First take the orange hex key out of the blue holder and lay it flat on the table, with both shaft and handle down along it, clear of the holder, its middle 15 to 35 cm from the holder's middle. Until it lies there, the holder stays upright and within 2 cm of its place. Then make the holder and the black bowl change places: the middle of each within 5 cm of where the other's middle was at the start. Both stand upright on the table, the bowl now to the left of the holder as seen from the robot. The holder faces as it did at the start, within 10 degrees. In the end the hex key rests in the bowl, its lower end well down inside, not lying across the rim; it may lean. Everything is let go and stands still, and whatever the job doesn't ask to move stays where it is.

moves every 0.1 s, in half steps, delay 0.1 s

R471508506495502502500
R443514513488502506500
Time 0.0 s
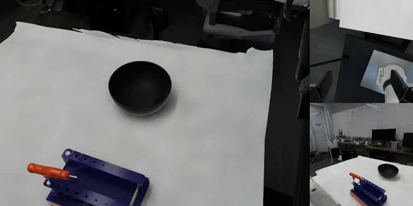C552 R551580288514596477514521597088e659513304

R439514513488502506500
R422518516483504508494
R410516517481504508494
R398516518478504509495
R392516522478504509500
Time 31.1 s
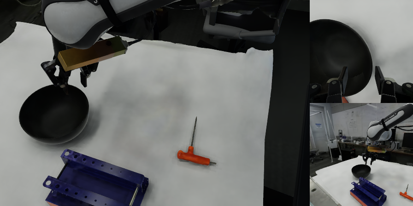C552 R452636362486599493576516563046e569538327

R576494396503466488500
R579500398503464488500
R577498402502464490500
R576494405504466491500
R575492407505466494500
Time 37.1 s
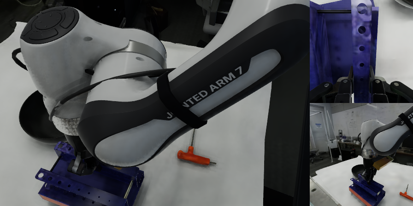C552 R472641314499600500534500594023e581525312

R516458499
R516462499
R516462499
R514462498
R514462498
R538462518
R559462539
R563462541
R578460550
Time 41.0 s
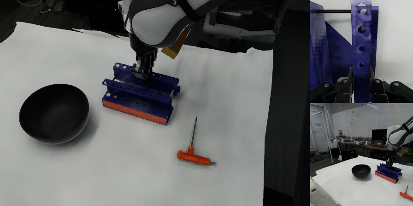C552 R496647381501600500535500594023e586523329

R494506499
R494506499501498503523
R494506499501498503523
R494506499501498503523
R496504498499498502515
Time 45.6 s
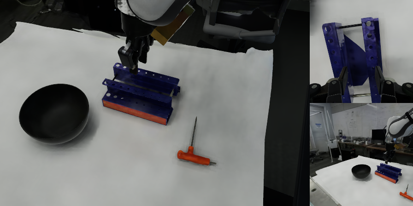C552 R490633377494600499550504587046e591520327

R453510454494556499500
R446512459496556500500
R443514462497556501500
R439516465497558501500
R437516466498558504505
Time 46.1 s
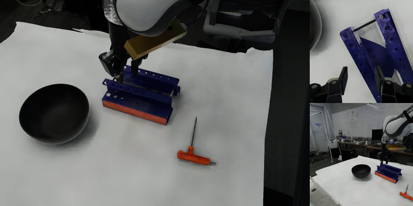C552 R484632367492600497575508566046e589520324

R437516466498558504505
R437516466498558504505
R437516466498558504500
R437516466499556502500
R438516468499554502500
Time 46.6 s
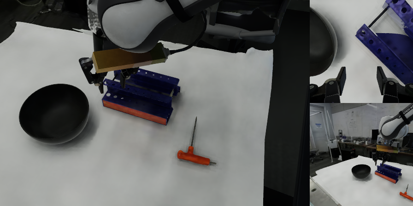C552 R475633358488599497592512537051e586522322

R450516479499542502500
R455516483499538502500
R459516487500534500500
R461514488502532501500
R461514488502528501500
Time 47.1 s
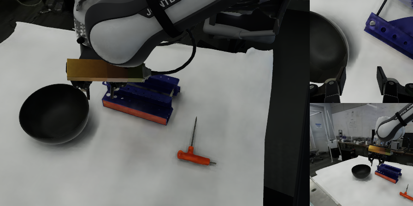C552 R468634353486599498598515514051e583524319

R467514491502522501500
R470514493503520499500
R471514495503520499500
R470514493502520501500
R469514492502520501500
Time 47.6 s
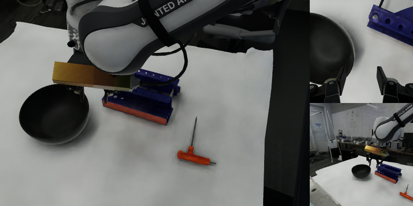C552 R465634351484599499599516502051e581525318

R472514493503516499500
R477512498503512499500
R479512501503508499500
R483512503503506499500
R485512504503506499500
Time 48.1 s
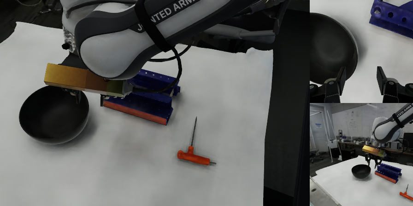C552 R464634349484599500599516497051e580525317

R485512504501506498500
R484512501501506498500
R484512501
R486512502
R486514502
R483536503
R479560503
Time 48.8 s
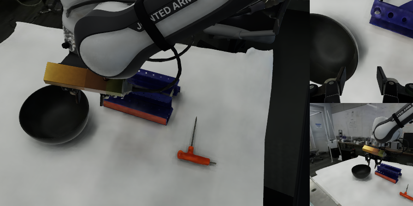C552 R463634349483599500599517496051e580526317

R476578504
R474586503
R472584502
R471580502
R473556501503500499460
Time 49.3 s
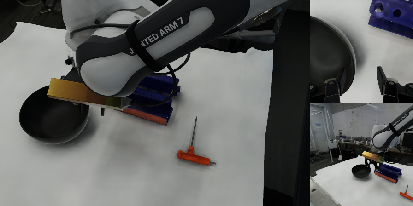C552 R463645350484599500599516494051e575529317

R475536501503500499460
R479520501502500501460
R481510502500500500462
R484510501500500500472
R487510500501500498482
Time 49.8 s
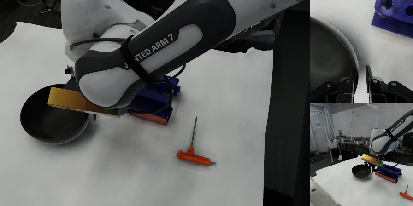C552 R461649350484599501599516494012e573532317

R487512500501500498492
R488514501501500498495
R487512500501500498495
R487512500501500498495
R487512500
R487512500
R487512500
R489512499
R494490499
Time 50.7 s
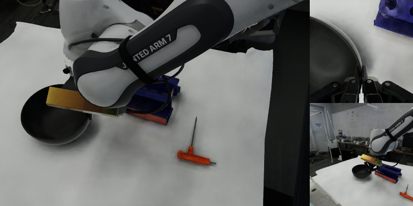C552 R460649350484599501598516494005e572532317

R498468499
R503450499
R505436498
R512444499
R516458499
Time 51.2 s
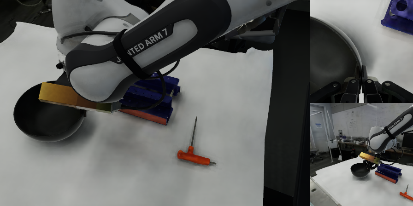C552 R457645350483598501598517495005e572533317

R521474499
R521484499
R521488499
R521488499
R521488499
R521488499
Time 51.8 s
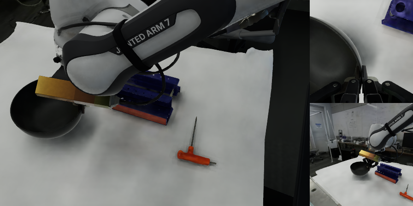C552 R457642350483598500598517495005e573532317

R518486500
R514488498
R512492499
R510498498
R509500500
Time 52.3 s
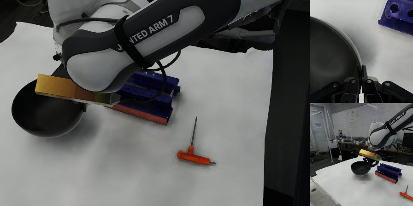C552 R458641350484599501599516495005e574531317

R509500500
R509500500
R525500474
R544498450
R547498443
R552494432
R556492429
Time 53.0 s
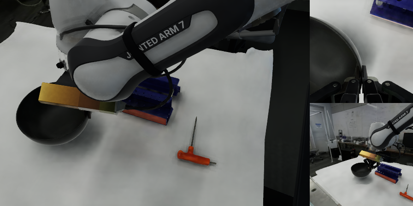C552 R462641344487599501599513495005e577528315

R559494426502500505495
R548494445501500507495
R549494443501500507495
R550494442501502507495
R554494433501502507495
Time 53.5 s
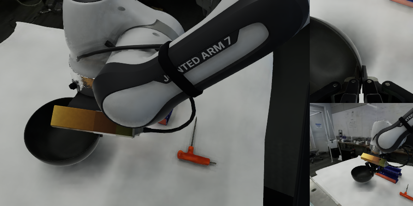C552 R471641331487599501599513495005e584522311

R544494445501500507495
R545492442501500507495
R546490440501500507495
R552490432501502507495
R540492444501502507495
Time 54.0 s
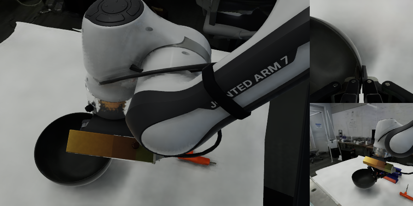C552 R480640319488599501599512495005e591518309

R542492440500500509495
R542494438500500509495
R543496436498500508495
R533496449498500508495
R520512467498500508495
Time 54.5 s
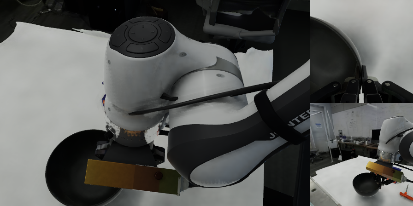C552 R489640308488599502599512495005e598515308

R507524486498500508495
R498534495500502509495
R493532497501502507495
R488532497499500506495
R484530497499500506495
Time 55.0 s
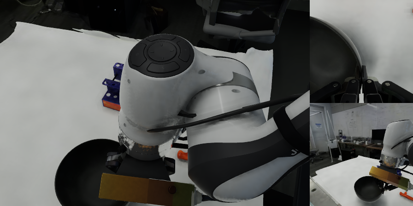C552 R493644305488599502599513495005e599514307

R481528498499500506495
R479526497498500508495
R479526497498500508495
R482524496498500508495
R482520496497500507495
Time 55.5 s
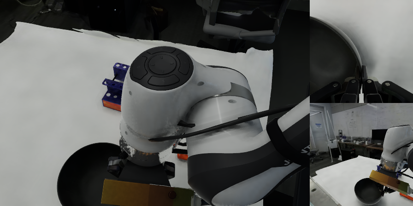C552 R493648305487599502599513495005e597515307

R482516496497502505540
R484514497497502505540
R484514497497502505540
R484512497497500505529
R484510497497502505520
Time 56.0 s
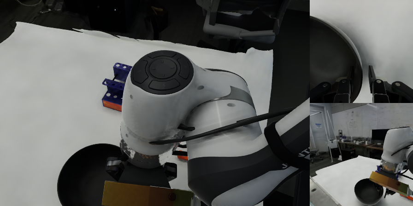C552 R493649305487599502599513495030e596515306

R484510497497502505510
R484510497497502505500
R484510497497502505500
R484510497497502505500
R486510498
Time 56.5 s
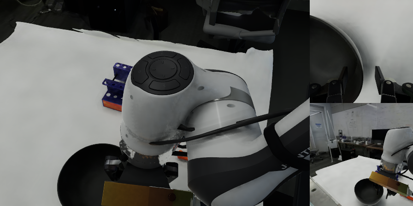C552 R492649304486599502599514495046e596516306

R489508499
R493504501
R495500502
R496496500
R497496501
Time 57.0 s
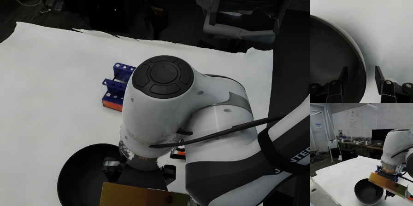C552 R491651304485599502599515493046e594516306

R497496501
R498496499
R498496499
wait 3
R504466500
R511436501
R529404509
R549378519500502496500
R574396539500506491500
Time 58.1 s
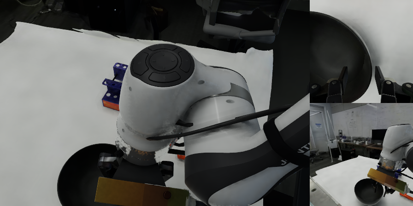C552 R490644304483599501598517494046e598515307

R593426557501512489500
R602462566500514487500
R609486569501516485500
R609496569501516485500
R604498565502516486500
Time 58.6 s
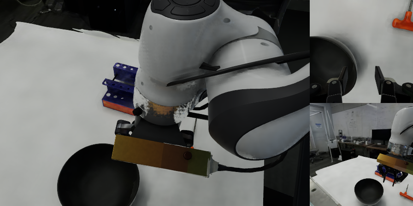C552 R500633314488599500599512488046e611510313

R604498565502516486500
R604496565500516487500
R601496563500516487500
R593514555499514488500
R582528546501512489500
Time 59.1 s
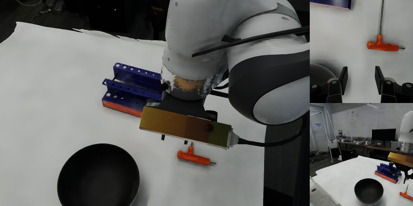C552 R513634326495600500598505479046e619508317

R572538534502508490500
R560538528502506492500
R542526520503504495500
R529526514
R517528510
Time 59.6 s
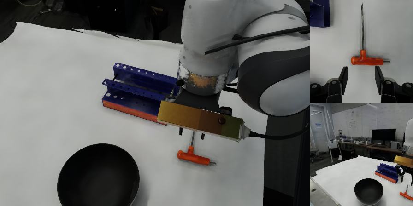C552 R523640331500600499597500475046e621508318

R514530509
R512532508
R512530508
R512528508
R510528507
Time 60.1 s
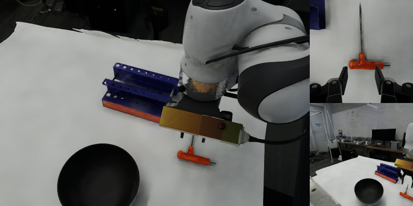C552 R524644331500600500597500474046e618509318

R510524507
R510518507
R511512505
R509508504
R509506504
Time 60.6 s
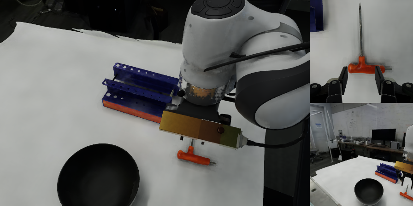C552 R524647332501600501597500474046e616509317

R509506504
R510506502
R510506502
R510504502
R508504502
R506502501
R506502501
R504522500
R504540500
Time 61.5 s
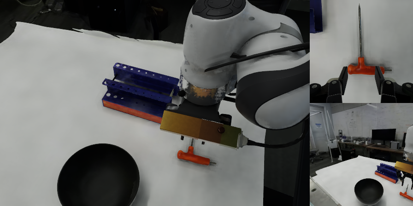C552 R524647332500600501597500474046e616509317

R504542500
R504546500
R503542499
R503538499
R504528497
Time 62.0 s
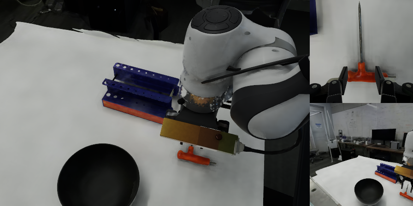C552 R524654333500600501597500474046e611510316

R504524495
R503520495
R503520493
R503522493
R503524493
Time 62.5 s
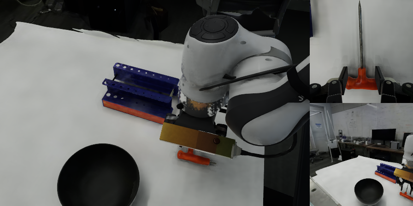C552 R524658333500600501597500474046e607511316

R503520493
R503514493
R503508493
R502502492
R502500492
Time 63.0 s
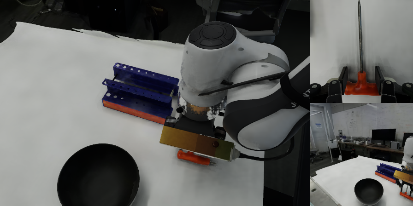C552 R524660333501600501597500474046e604512315

R502500492
R503500493
R503500493
R503500493
R503500493499500502460
R503500493499500502460
R503474495500500500460
R504446495500500500468
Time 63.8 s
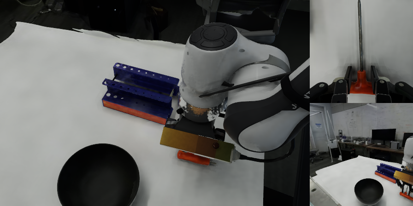C552 R524660333500600501597500474027e605512315

R504412497500500500478
R508384497499500497485
R511376501499502497485
R512380503501504498485
R515414509
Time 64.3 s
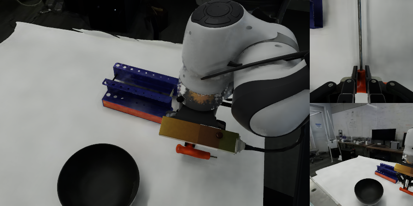C552 R522646331498600499597501476014e615509317

R516446512502504496490
R518472513503504495490
R517486515503504493490
R516492514505504494490
R516490514505504494490
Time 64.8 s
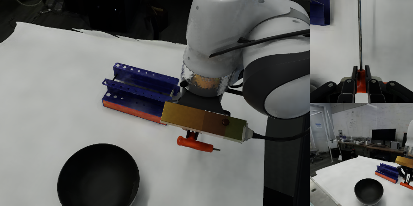C552 R523640330497600499597502476014e622508318

R514490513505504494490
R514490513505504494490
R490470498500504496490
R467450485495504496490
R435426465487504498490
R409410448483502499490
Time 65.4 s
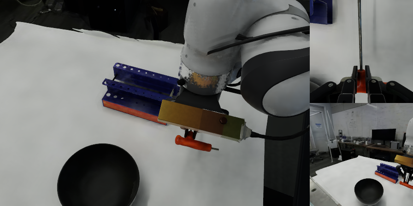C552 R520638330497600498597502475014e621508318

R405420444481500498490
R408440448483500499490
R411460454484500497490
R439480471490500493490
R439488471490498493490
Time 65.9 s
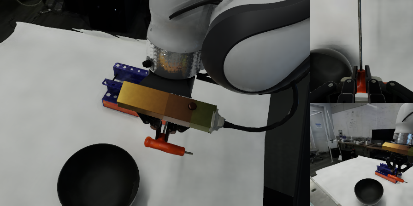C552 R504625319492599486596504473014e617509316

R432492466487498494490
R421490456484498497490
R438492466489498495490
R434496467489498495490
R429496462488498497490
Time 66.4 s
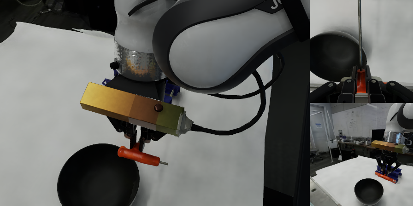C552 R492623313491597478596503474014e607511314

R419496455484498497490
R437498466488498497490
R433498464489498495490
R429498462486498496490
R419496455484498497490
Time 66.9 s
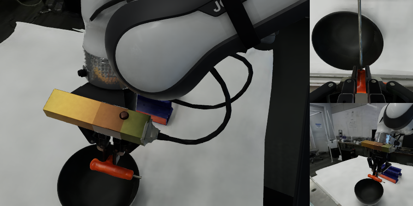C552 R480623305489595471596503474014e597515311

R436498467486498496490
R437516470486498496490
R435532469486498496490
R446532474488498497490
R459552483492498494490
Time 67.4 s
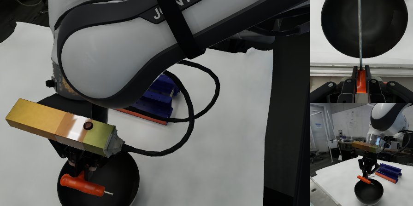C552 R469625298487592463596503473014e588520309

R474562490494498495490
R484556497495498496490
R487554500
R488546503
R488540501
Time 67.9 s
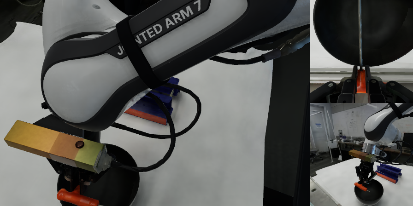C552 R466635296489591460597500474014e581525308

R488532501
R490526502
R490522502
R490520502
R491520500
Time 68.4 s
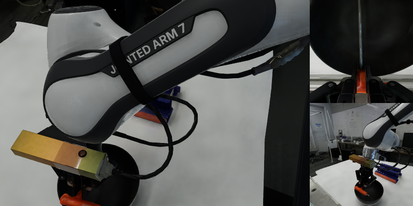C552 R465641296489591460597500474014e578527308

R491520500
R491516500
R493514501
R492510503
R493508506
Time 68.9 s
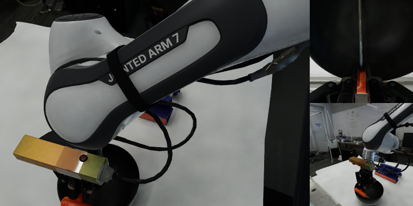C552 R465644296489591460597500474014e577528308

R493508506
R493506506
R493506506
R494506504
R494506504
R495504502
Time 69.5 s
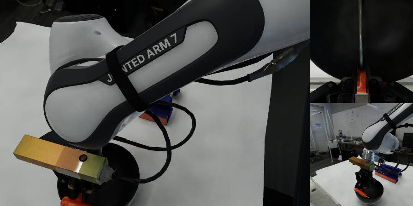C552 R465644296489591460597500474014e576528308

R496504503
R496504503501500498519
R496504503501500498519
R496504503501500498519
R495504502501500498511
R495502502
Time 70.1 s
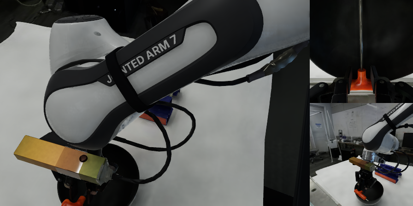C552 R465645296489591460597500474033e576528308

R495500502
hold
hold
hold
hold
hold
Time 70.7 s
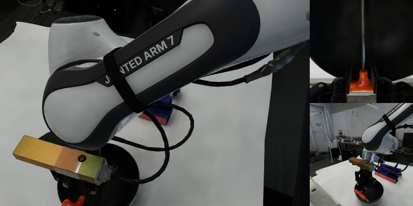C552 R464645296489591460597500474033e576529308

R505472513
R509446524
R520410536
R536378541
R559360534
